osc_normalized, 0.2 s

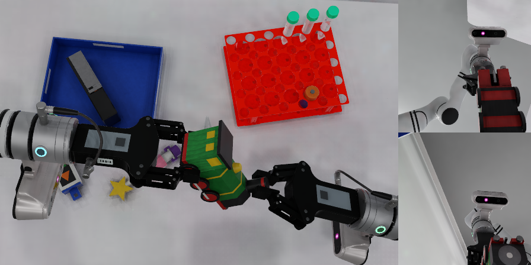R 281 -49 293, 17 93 31, -94 6 33, 16. L 307 41 339, -11 -99 -7, 92 -8 -38, 48. Camera 172 31 932, 27 0 -96, 0 -100 0

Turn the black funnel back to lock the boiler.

[-0.001, 0.007, 0.000, 0.001, 0.013, 0.000, 1.00, -0.006, -0.006, 0.007, -0.003, -0.016, 0.025, 0.88]
